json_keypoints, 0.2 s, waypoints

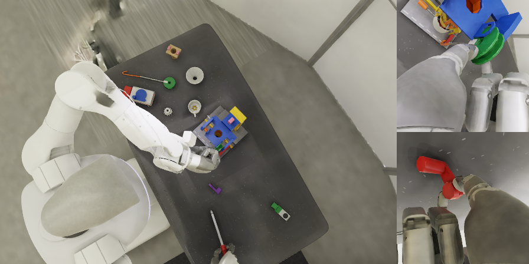R 320 -410 49, 6 23 -97, -97 24 0, 18, tips -46 -85 193, -44 -110 193, -23 -77 97, -4 -81 91, 15 -88 82. L 476 -39 288, 76 18 -63, 23 -97 0, 14, tips -41 86 194, -40 108 193, -21 75 100, -1 76 94, 18 83 84. Camera 385 -87 1322, 8 14 -99, 87 -50 0
{"right": {"points": [313.5, -437.4, 165.8, 338.8, -414.5, 49.2, 302.1, -405.3, 49.2], "thumb": [-45.8, -84.8, 192.7], "index": [-43.6, -110.1, 193.3], "middle": [-23.1, -77.4, 96.7], "ring": [-3.6, -80.5, 90.8], "little": [15.5, -87.7, 82.0]}, "left": {"points": [385.6, -60.1, 363.1, 480.3, -55.3, 287.7, 472.5, -21.8, 287.8], "thumb": [-40.7, 85.7, 193.9], "index": [-40.2, 108.4, 193.4], "middle": [-20.6, 75.4, 100.5], "ring": [-1.0, 76.1, 94.2], "little": [18.2, 82.8, 84.5]}}

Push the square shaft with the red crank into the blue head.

{"right": {"points": [313.4, -438.1, 165.4, 330.0, -412.5, 49.0, 310.6, -407.6, 49.0], "thumb": [-45.9, -84.5, 192.9], "index": [-43.5, -110.0, 193.3]}, "left": {"points": [391.2, -58.9, 363.2, 484.2, -47.0, 287.6, 479.7, -27.5, 287.8], "thumb": [-40.7, 85.6, 194.0], "index": [-40.1, 108.3, 193.4]}}
